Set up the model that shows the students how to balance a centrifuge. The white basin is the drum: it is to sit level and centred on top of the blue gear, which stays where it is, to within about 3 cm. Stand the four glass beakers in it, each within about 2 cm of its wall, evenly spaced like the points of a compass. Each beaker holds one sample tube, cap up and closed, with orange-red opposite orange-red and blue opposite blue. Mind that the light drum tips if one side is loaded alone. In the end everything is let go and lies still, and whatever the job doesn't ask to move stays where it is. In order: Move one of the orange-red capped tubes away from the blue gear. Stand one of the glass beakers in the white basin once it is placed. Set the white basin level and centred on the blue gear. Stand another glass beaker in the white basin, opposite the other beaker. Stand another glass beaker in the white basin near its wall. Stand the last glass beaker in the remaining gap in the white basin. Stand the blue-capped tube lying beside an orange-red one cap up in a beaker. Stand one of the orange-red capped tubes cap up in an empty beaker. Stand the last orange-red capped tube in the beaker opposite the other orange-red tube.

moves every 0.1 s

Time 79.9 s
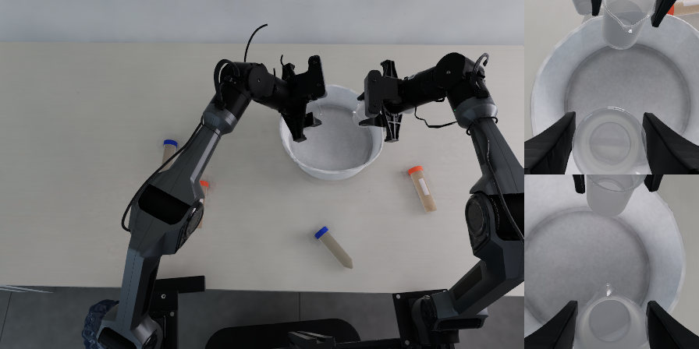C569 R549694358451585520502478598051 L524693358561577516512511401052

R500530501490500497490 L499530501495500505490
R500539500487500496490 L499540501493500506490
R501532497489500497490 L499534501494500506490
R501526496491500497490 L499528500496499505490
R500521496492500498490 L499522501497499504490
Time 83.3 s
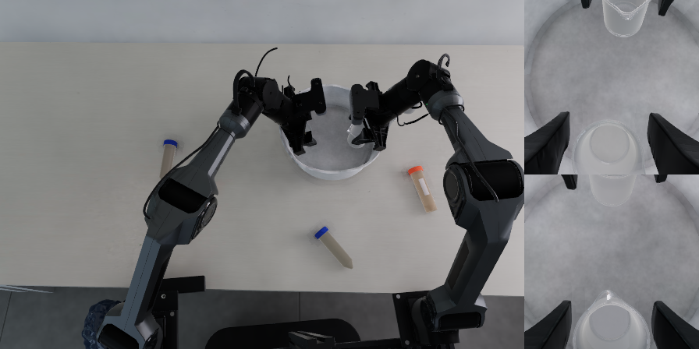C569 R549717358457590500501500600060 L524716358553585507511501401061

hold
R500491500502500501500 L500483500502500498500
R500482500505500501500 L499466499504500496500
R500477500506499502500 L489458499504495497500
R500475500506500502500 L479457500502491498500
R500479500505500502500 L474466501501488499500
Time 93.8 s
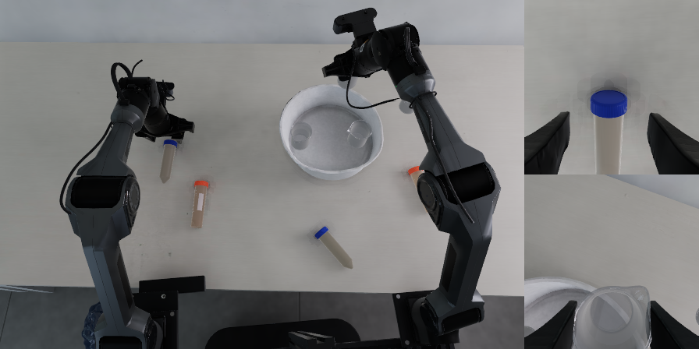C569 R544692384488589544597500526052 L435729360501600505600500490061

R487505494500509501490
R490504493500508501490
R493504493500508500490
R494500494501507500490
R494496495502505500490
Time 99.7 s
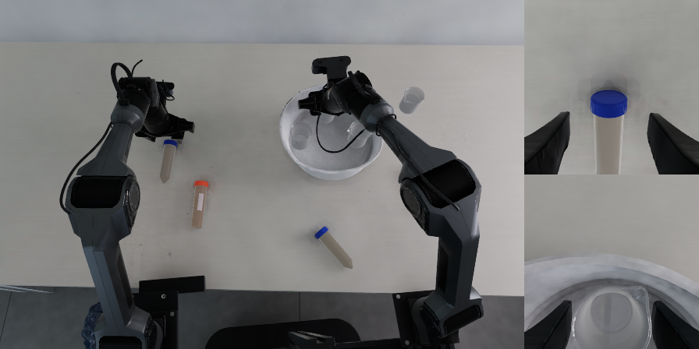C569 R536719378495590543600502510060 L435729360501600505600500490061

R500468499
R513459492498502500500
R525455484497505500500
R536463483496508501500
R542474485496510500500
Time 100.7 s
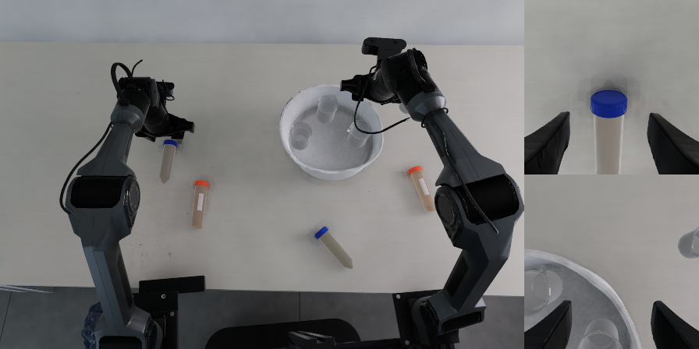C569 R560701373503593537599501488060 L435729360501600505600500490061

R544498503495514501500
R542498505496513502500
R541506508495513502500
R539513511494513502500
R537516512494513502500
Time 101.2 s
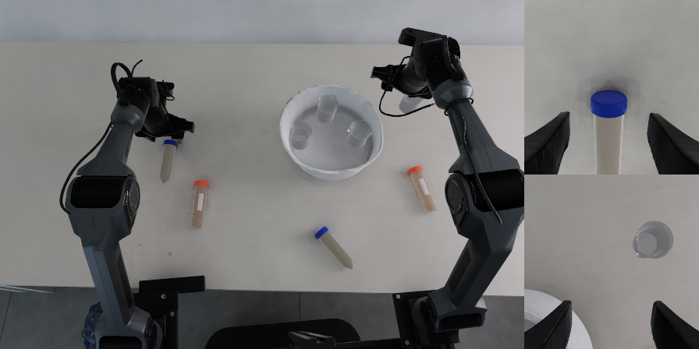C569 R578702377509594532595501470060 L435729360501600505600500490061

R533521513494511502500
R529524515495510502500
R525525515495509502500
R517519509496507502500
R512517507496505502500
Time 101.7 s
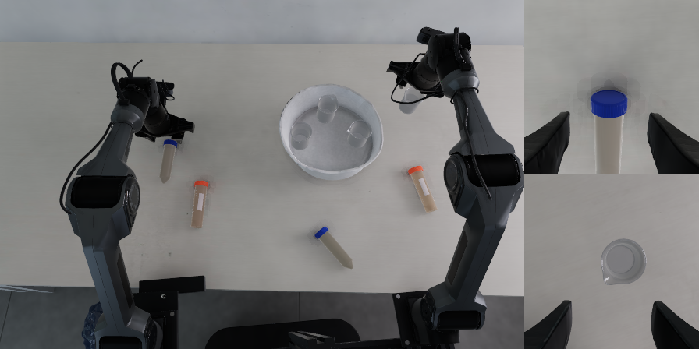C569 R589711383511596526591501459060 L435729360501600505600500490061

R509515507497504502500
R508515507497503502500
R508514505497503501500
R507512503497503501500
R506509502497503501500
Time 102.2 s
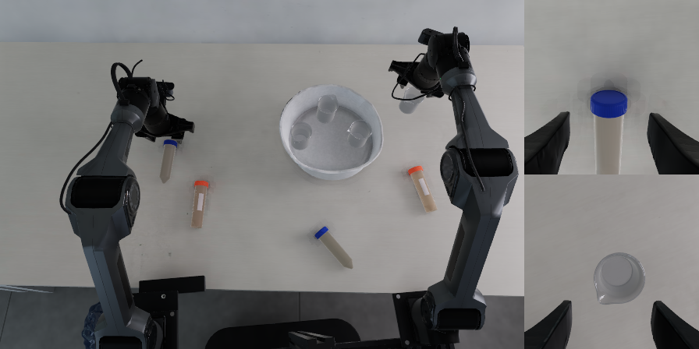C569 R591717386511596524590501456060 L435729360501600505600500490061

R505508502497503501500
R505507501498503501500
R506507501498502501500
R506507501498502501500
R505505501
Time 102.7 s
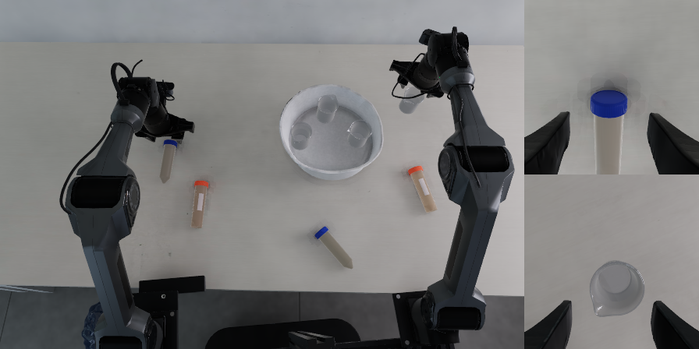C569 R593719388511597523589500454060 L435729360501600505600500490061

R503503499
R502501497
R502500497
R502500497
R502500497
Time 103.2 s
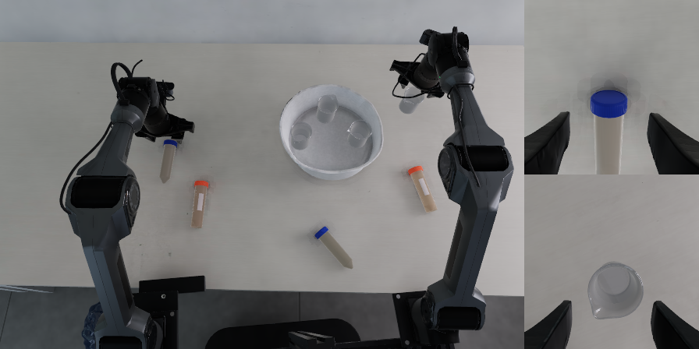C569 R593720388511597523589500454060 L435729360501600505600500490061

R501501498
hold
hold
hold
hold
hold
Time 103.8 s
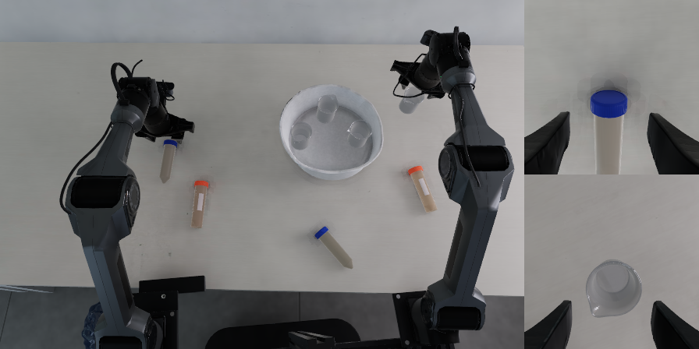C569 R593720387511597522588501453060 L435729360501600505600500490061

R501509502500500500514
R502517504500500500514
R503521506500500500507
R502516505
R502514504
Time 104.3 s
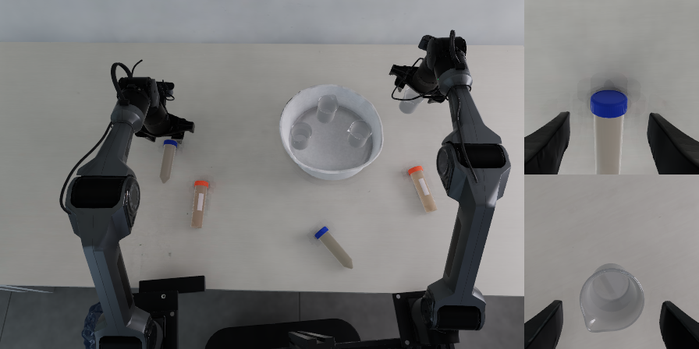C569 R594725388511597520588500453073 L435729360501600505600500490061

R501511505
R501512505
R501512504
R501511504
R501510504
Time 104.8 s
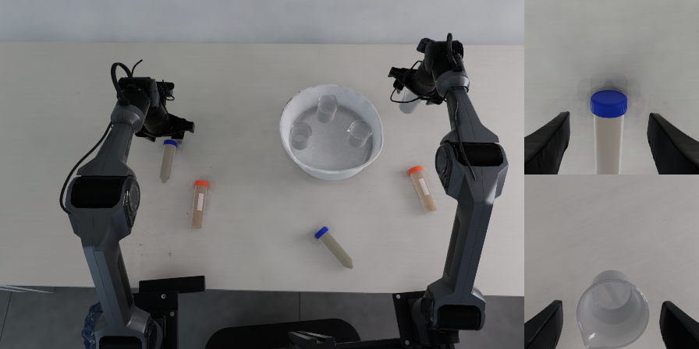C569 R595729389511597520588500453073 L435729360501600505600500490061

R501511503
R500508503
R500506502
R500503502
R500502502
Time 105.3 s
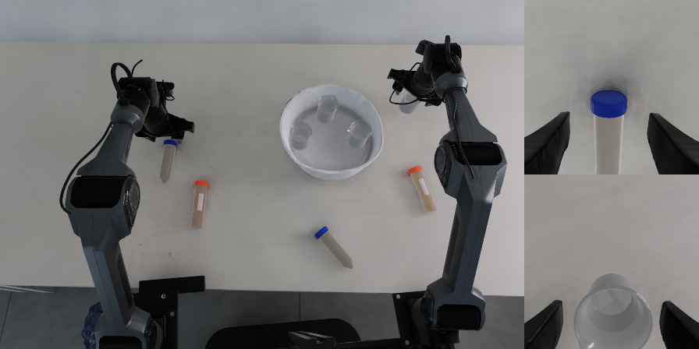C569 R595731389511597520588500453073 L435729360501600505600500490061

R500502502
R500501502
hold
hold
hold
hold
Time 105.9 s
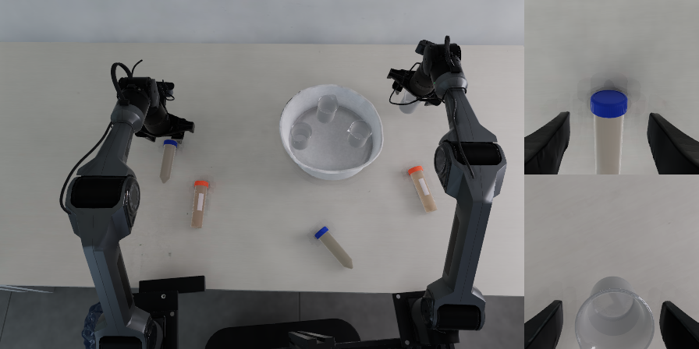C569 R595732390511597521588501453073 L435729360501600505600500490061

hold
hold
R500500500500500500469
R500500500500500500469
R500500500500500500483
R500500500500500500491
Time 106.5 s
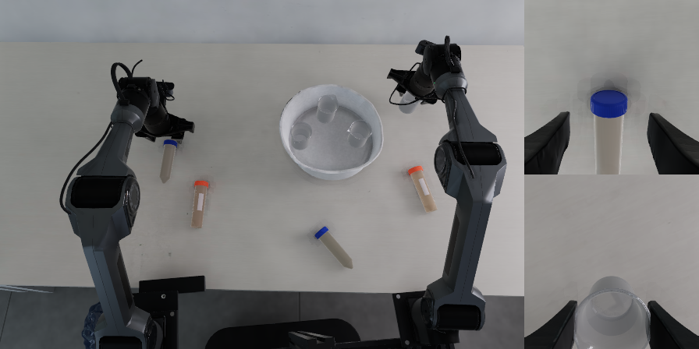C569 R595732390511597521588501453052 L435729360501600505600500490061

R500500500500500500491
R500500500500500500491
R498482497
R496463495501500499490
R489445489504499500490
R482429485508497500490
R476425481510496500490
R470430477509495501490
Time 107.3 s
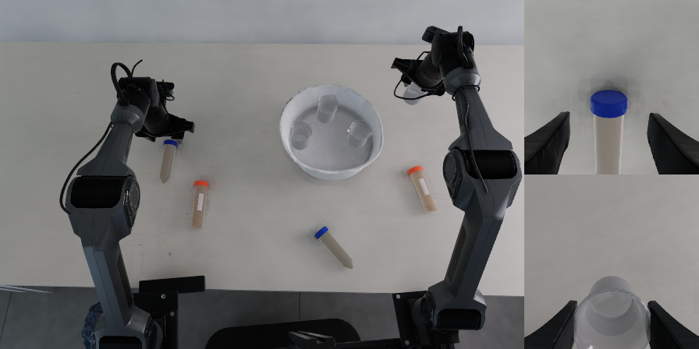C569 R590711385510596528589503455052 L435729360501600505600500490061

R464440471507494501490
R461447465505493501490
R461460465503493501490
R464469467502493501490
R467476469501493501490
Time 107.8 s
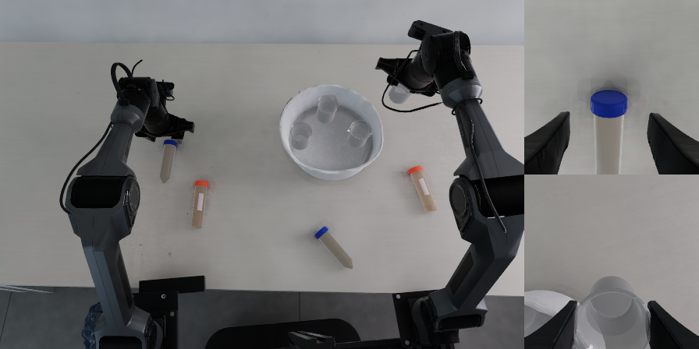C569 R575694374506594534593507464052 L435729360501600505600500490061

R477483477500495500490
R476485477500495500490
R473486474500494501490
R469485469501492501490
R476487476501493500490
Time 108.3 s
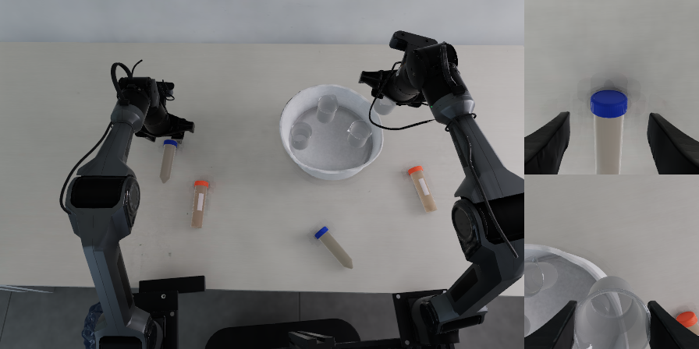C569 R564690364502594534596507473052 L435729360501600505600500490061

R475489477501493500490
R472491474500492500490
R468492470500491500490
R475492477501493500490
R476496478500493500490
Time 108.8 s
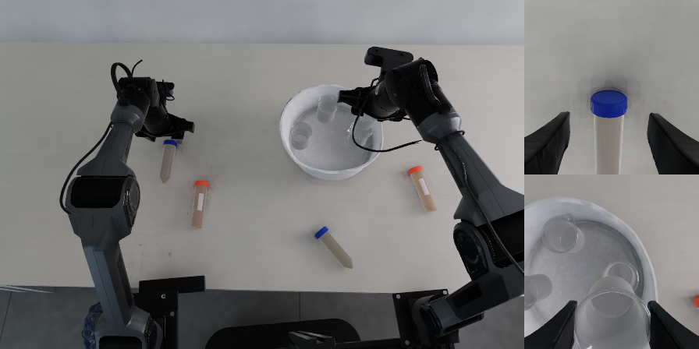C569 R552689355498594533598508483052 L435729360501600505600500490061

R474499476499492500490
R472501474499491500490
R476500479500492500490
R481502483499494499490
R484503487499495499490
